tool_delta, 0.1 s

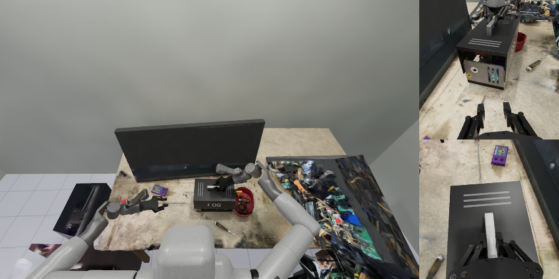R 38 959 548, -77 64 1, 1 0 100, 14. L -235 982 466, 88 33 33, 35 0 -94, 30. Camera 1149, 1 72 70, 100 -1 0

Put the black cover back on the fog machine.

R494500505500500500486 L500500500500500500501
